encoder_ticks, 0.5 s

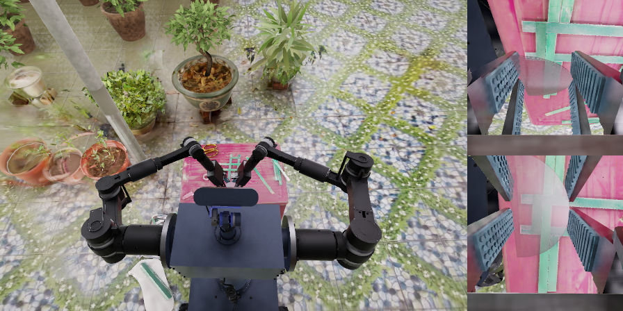R joints -15 77 -71 88 66 -35, 401 5 90, 1 33 -94, 100 0 1, 53. L joints 13 68 -78 89 -67 37, 399 41 90, 0 -34 -94, 100 1 0, 50. Camera -198 -40 1317, 54 4 -84, 3 -100 -2
1881,2923,1245,3050,2796,1655,53,2192,2819,1163,3058,1290,2468,50

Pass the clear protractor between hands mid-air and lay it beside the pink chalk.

1880,2919,1240,3052,2791,1655,67,2192,2819,1163,3057,1290,2467,46
